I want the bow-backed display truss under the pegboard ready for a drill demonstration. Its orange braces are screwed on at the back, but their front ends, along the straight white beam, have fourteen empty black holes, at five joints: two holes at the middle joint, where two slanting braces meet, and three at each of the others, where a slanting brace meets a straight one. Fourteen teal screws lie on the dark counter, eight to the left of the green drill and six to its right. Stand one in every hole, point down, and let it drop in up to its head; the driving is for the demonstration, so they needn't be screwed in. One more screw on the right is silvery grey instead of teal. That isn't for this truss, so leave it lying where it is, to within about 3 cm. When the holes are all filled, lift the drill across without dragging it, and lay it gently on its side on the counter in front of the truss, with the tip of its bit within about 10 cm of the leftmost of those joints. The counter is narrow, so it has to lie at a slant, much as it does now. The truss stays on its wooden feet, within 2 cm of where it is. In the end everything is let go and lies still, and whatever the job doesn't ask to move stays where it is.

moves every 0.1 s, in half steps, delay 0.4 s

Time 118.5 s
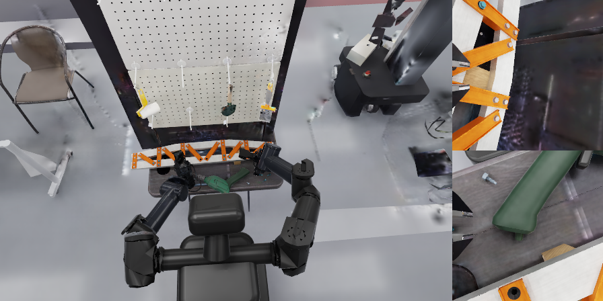C561 R539857414491600501522501598019e568751349 L431841425462559571588501547020e418783311

R499492508 L486528465472458470500e508486527
R499494508e502504498 L480526469476460470500
R499494508 L482530469478458468500
L484532467480458467500
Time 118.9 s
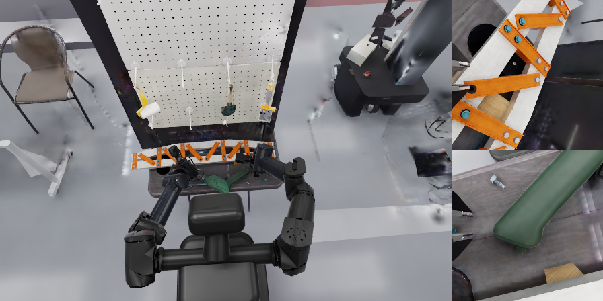C561 R540858413497600500516501599019e564752350 L429845417457580542569500572020e424782316

R502502496 L488532469483458463500
L488534471485456463500e489488515
L492528477488460467500e483488513
L485520485492468473500
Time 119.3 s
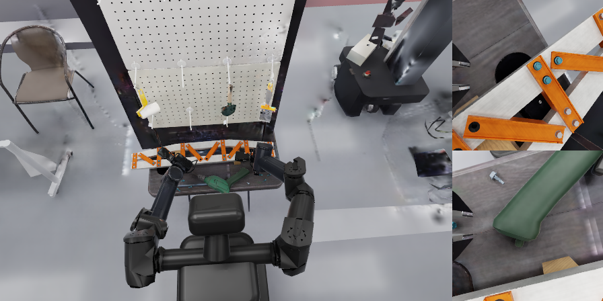C561 R539857414496600500516500599019e563752350 L425851410468593516545500589020e425780320

L489514489495478482500
L492510493499486488500
L498504498498494494500
L498504498e490496501
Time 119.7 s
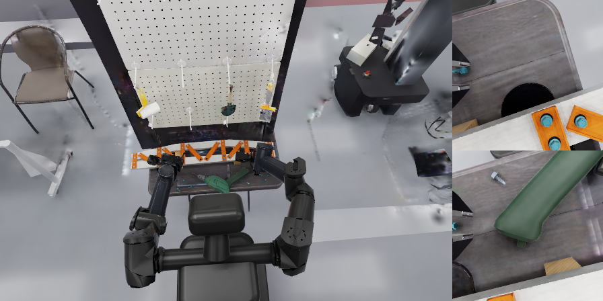C561 R540857414497600500516500599019e564752350 L424857406491600502518500598020e425778322

hold
L496500500
hold
hold
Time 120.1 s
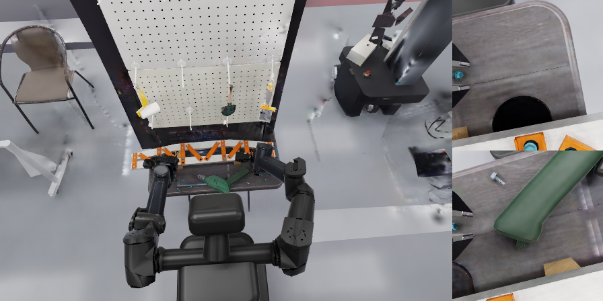C561 R540857414497600500516500599019e564752350 L424858405497600500512500599020e424778323

hold
hold
R506502500500494500500
R512504499500486500500
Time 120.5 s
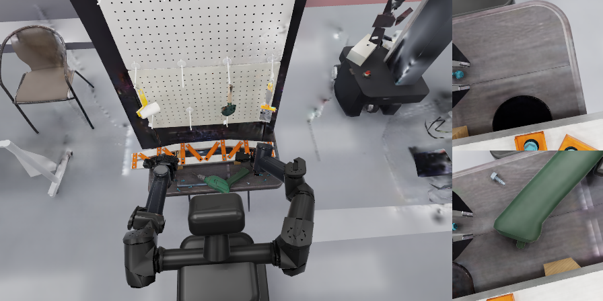C561 R540857414497600500516500599019e564752350 L423858405496600500512500599020e423778323

R512504497500488500500
R510506499500492500500
R506510500500492500500
R510512501500492500500
R504514498
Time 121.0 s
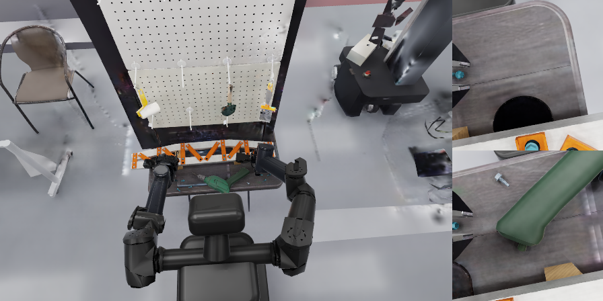C561 R541858414497600500510500599019e565752350 L423858405496600500512500599020e423778323

R502514498
R500514498
R500512500
R500510500
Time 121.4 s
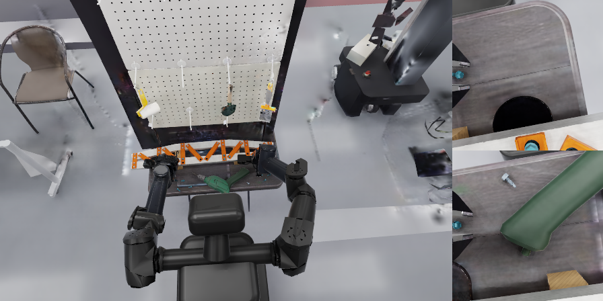C561 R542859414496600500505500600019e565753349 L423858405496600500512500599020e423778323

R500506500
R500504500
R498504502
R498504502
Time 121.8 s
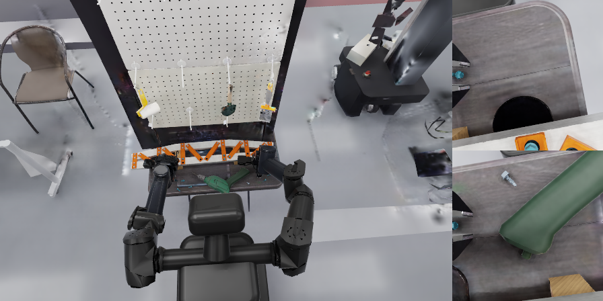C561 R542862414496600500505501600019e563754349 L423858405496600500512500599020e423778323

R500504500
R500504500
R500504500
R500504500
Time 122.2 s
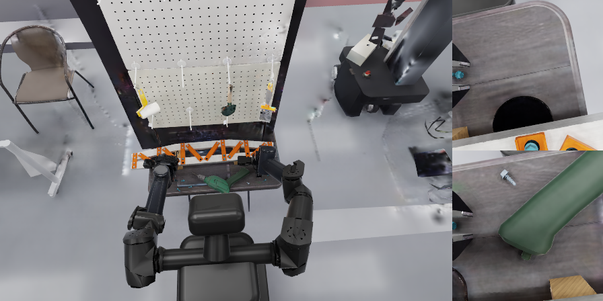C561 R542862414496600500505500600019e562755349 L423858405496600500512500599020e423778323

R500500500
hold
hold
hold
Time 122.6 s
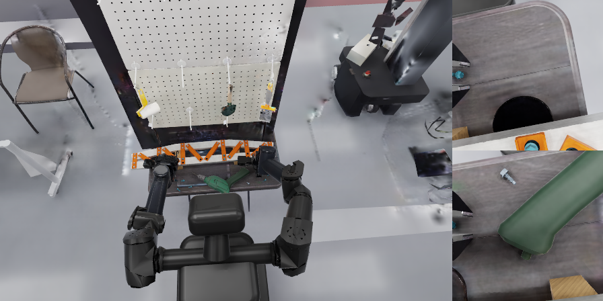C561 R542863414496600500505500600019e562755349 L423858405496600500512500599020e423778323

hold
L498508498
L496518496
R500500500500500500480 L496520498
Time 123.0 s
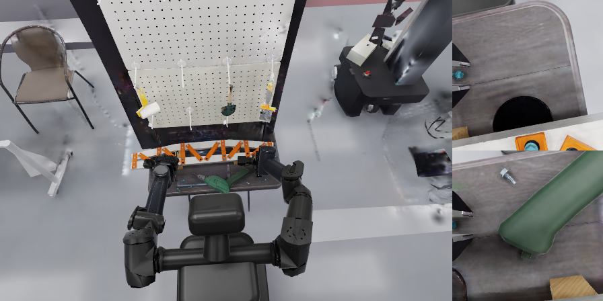C561 R542863414496600500505500600020e562755349 L423858405496600500512500599020e423777323

R500500500500500500480 L500516500
R500498498500500500489 L502512504
R500494502500500500492 L504512504e489490509
R500484504500504504492 L504506504e485490507
R498478506501510508492 L494500506
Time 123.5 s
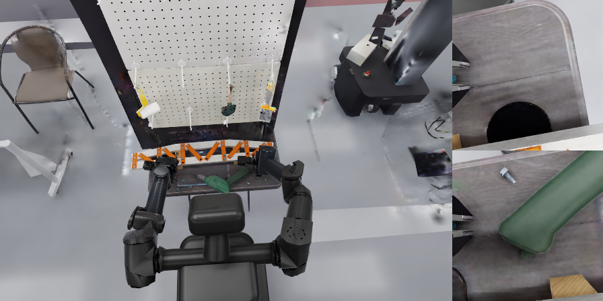C561 R543862414496600500505500600009e562755349 L422861404496600500512500599020e423777324

R497460518505520518492 L496498506
R492446524506526527492
R494440530508532529492 L502498502502500498481
R486442531510532531492 L502498502502500500481
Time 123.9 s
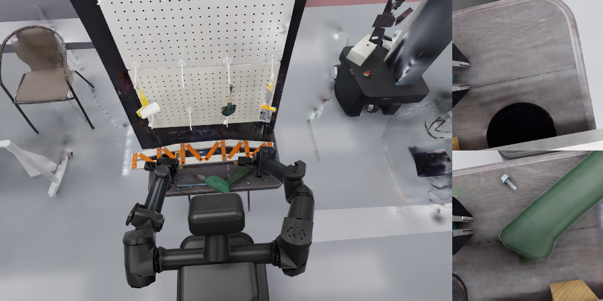C561 R543862412494600499508502600009e566754348 L422863404496600500512501599020e422776325

R484448533514532531492 L500488502502506506490
R486460527512534531492 L500478502501512510492e478502492
R484464525512534531492 L501458508506526523492e471502486
R484466529516534529492 L497444514509540537492
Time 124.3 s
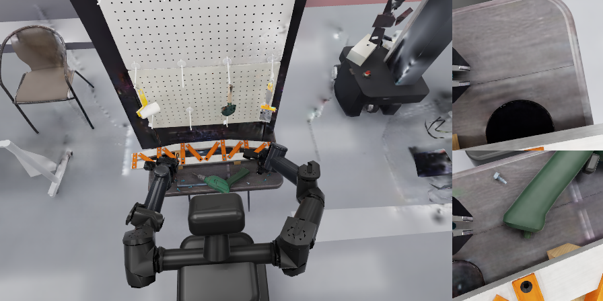C561 R541851417474596507529501596009e577751346 L422863405496600501512500599009e421776325

R482470529518532527492 L508440523513544539492
R480472529518532525492 L508446523515546539492
R480476529518532525492 L510450527519548537492
R482478531520532526492 L510456529523546538492
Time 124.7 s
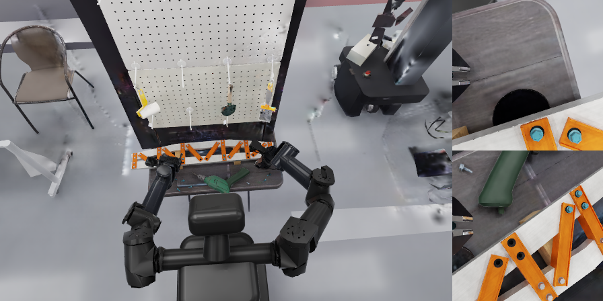C561 R538843423458587526553500585009e585752341 L422855407481598507529499596009e417776323

R484486529523534522492 L512462533526546534492
R482488527523534522492e495546462 L514468533528548532492
R478494523525532520492e485552463 L510474533532546530492
R478496523527532520492 L512480529532546528492
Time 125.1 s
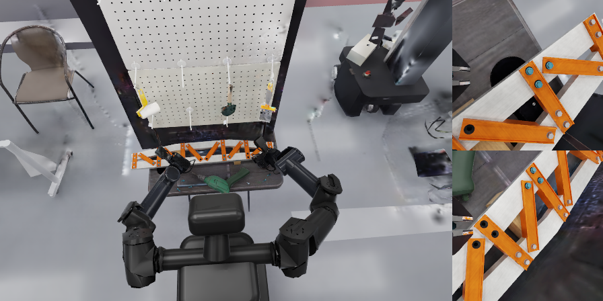C561 R534838430452573549571500570009e589756335 L423844413460586530559499581009e412776320

R481504519525532518491 L510490525532546524492
R487508519525534514491 L510496525535546521492
R489512515527534512491 L507508519537544517492
R489516513527534512491 L505516512539544515492
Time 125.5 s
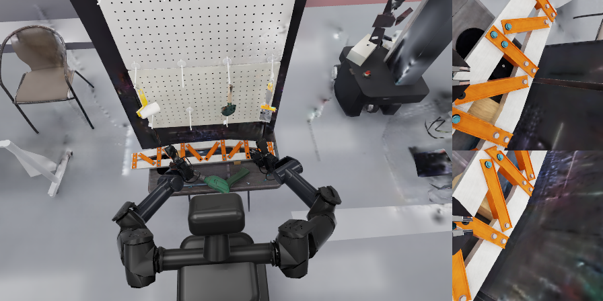C561 R530835436458555572586499551009e586765328 L426837422458566563583499556009e406776317

R494522506523530510491 L500524502533538512492
R496520504522526506491 L498526498528534508492
R502516502516520503491 L502520498520524503492
R502512500508512503491 L502518496512514503492
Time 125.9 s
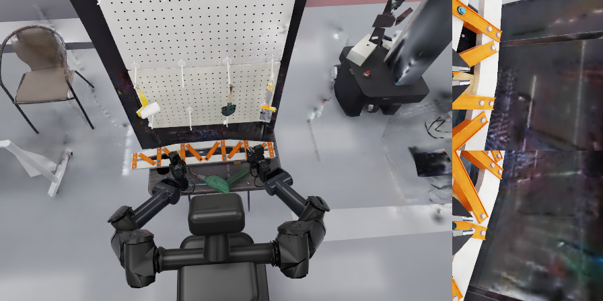C561 R528835441474534590596500528009e576774325 L429835428478537590597499524009e403776313

R506506500504506500491 L506508498506506500492
R504502500 L504506496
L506500498
L506500498
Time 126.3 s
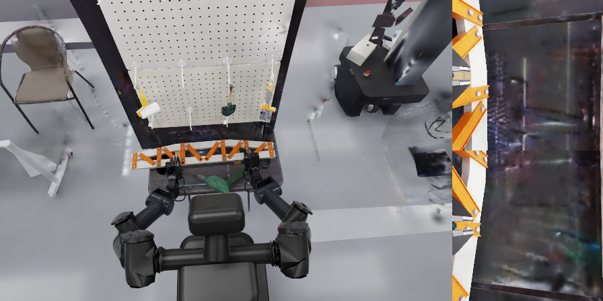C561 R527838441486522596599500515009e564779324 L428838429495521598600501505009e405779311

L504500498
L504500498
L504500498
hold
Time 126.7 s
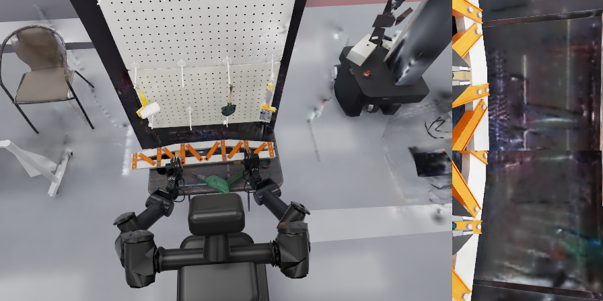C561 R527838441487521597599500514009e562780324 L428839428495521598600501505009e407779311

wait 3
R498508500498500500491 L502506498
R498516498494500500491 L504512496504500500492
R498514500 L502516498
R500510502 L500518498
R500506504 L498510500
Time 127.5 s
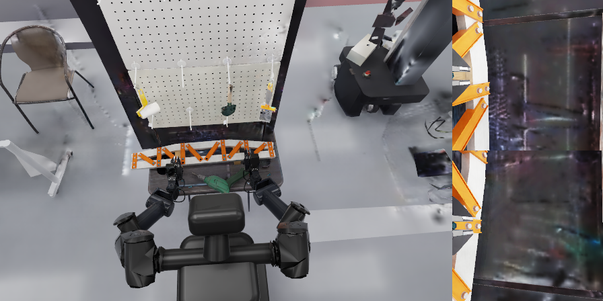C561 R527839441487522597599500513009e561780324 L429839428495521598600500505009e408780311

R500504504 L498506502
R500504504
R500502504
R500502502500500498514 L500500502500500498514
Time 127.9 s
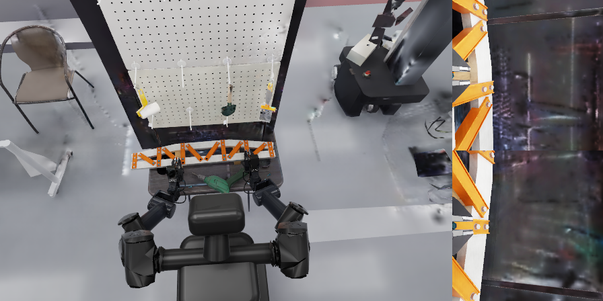C561 R527841441487523596599501513009e560780324 L429842428495519598600500505009e411781312

R500500502500500498512 L500500502500500498512
R502492504494504500509 L498494500494496500509
R502484504490510499500 L498486500488492499500
R508476497480522499500 L498478494476484498500
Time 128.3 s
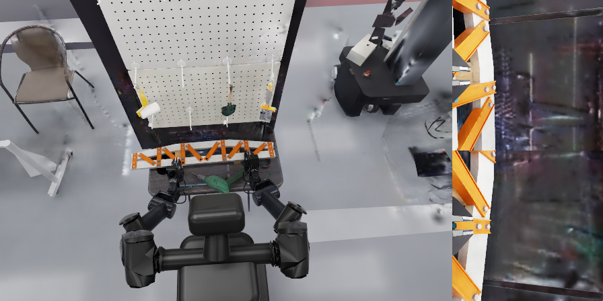C561 R527842441487524596599500513011e559780324 L429843428495519598600500505011e411781312

R511478485468532500500 L497474486466476496500
R518478479466536504500 L504474478463474491500
R526486478465538508500 L502480474463472489500
R536496473463540509500e507490513 L500492466463472487500
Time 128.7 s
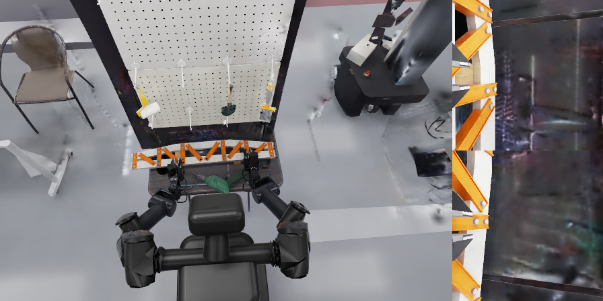C561 R529841441498533594600499503019e563779324 L428842427487531594599501513019e406779311

R544500471463540511500e501490514 L501500460463472485500
R550502475467540514500 L499510454461470481500
R554508474469542518500 L499516452463470479500
R554518468469542520500 L502522450466470477500e521516493
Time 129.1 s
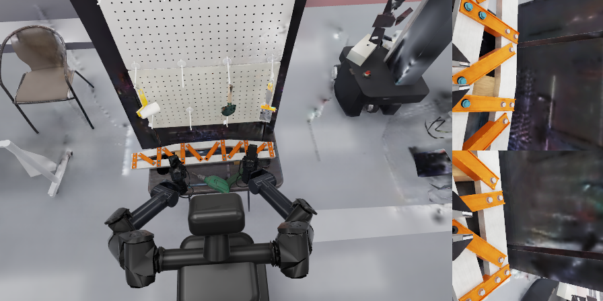C561 R535841434521560577596499474020e568777325 L429840420472558577594500534019e400775312

R556524468468544522500 L502532444464470475500e523518492
R554530468470544526500 L504540442464468471500
R552530470472544528500 L500540448466468471500
R548532471474544528500 L499540454470468470500
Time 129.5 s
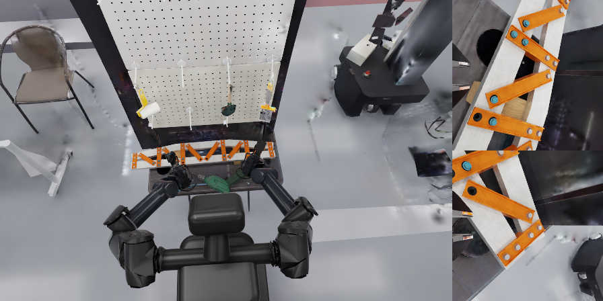C561 R546844426533580551585500447019e567776327 L428844409467580550584501554019e401775313

R540532477476544530500 L497540458470468468500
R531526484480540529500 L496534468474470470500
R523518492484534527500 L497526480478474474500
R512510497491524519500 L501518488485482481500
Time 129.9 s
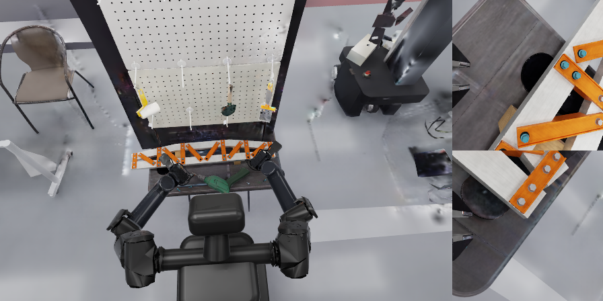C561 R556852418526594522564500423019e566775329 L428852398478595522570500572019e405778312

R508504501495516512500 L498508496493490487500
R500500504500508506500 L500502500498496494500
R500496506
R498496506
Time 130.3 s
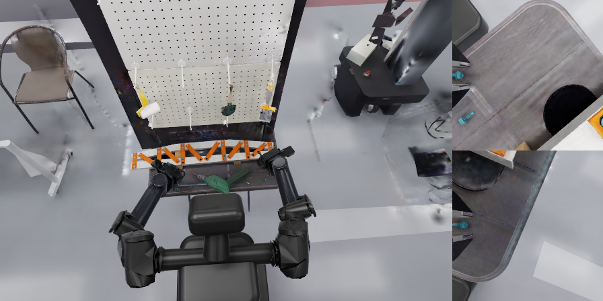C561 R561857415512599505544499410020e564773333 L428858392494600503555501583019e406778313

R500496504
R500498504
R500498504
hold
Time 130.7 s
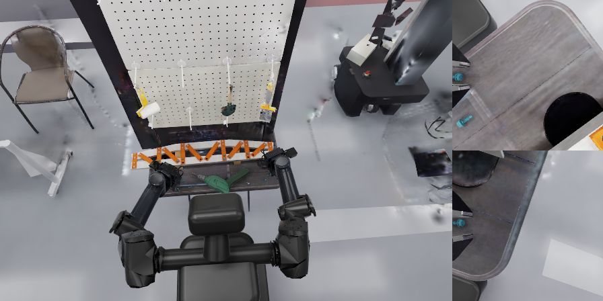C561 R561857415509599504541500409020e564772334 L428858392497600502554500584019e407778313

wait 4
R500508500 L502510500498504500500
R500518500 L502520500498508500500
R502520498 L500520500500506500500
R500518498 L498516500
R500514500 L500514498
R500512500 L500514500
R500508502 L500508500
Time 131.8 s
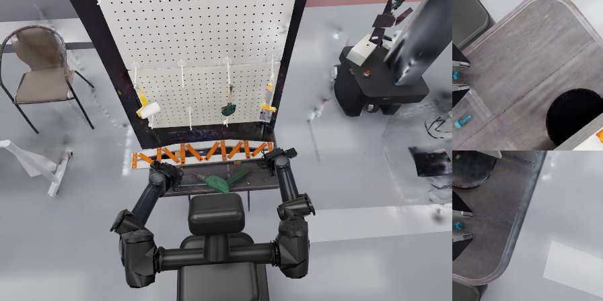C561 R561860415509600505541501409020e563771335 L428861393498600502556500583019e408778315

L500504500
R500500500500498498496
hold
R500502498498500500481 L500500500500502502481
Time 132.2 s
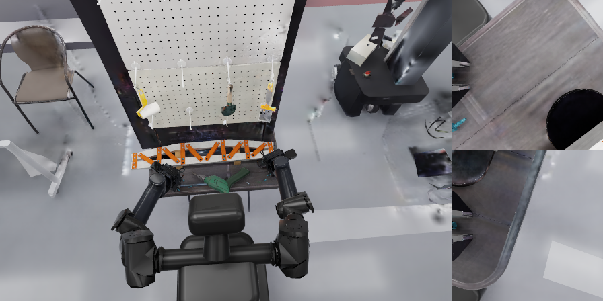C561 R561862416509600505540501409020e562769337 L428863393498600502556500583019e408778315

R502504494498500500483 L500500500500502502481e491492507
R500488502502494494492 L502488500502504504490e486494499
R498478502505488488492 L494476502505510510492
R494466502512478479492e535524462 L501458510515518519492
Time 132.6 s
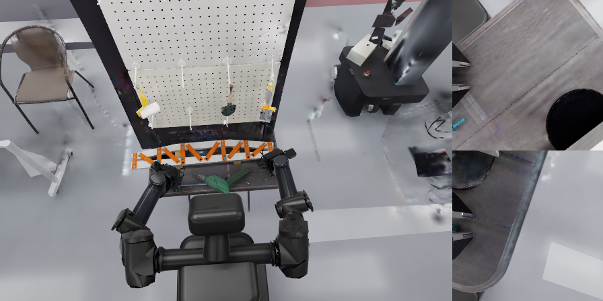C561 R561862416509599504541500409009e562769337 L428863393497600502557500582011e408778315

R488452505516468471492e541522459 L503446516522526528492
R477450512521458465492 L510444525528530528492
R469454518524458468492 L510448529530532528492
R464458522526460470492 L514454535530532528492
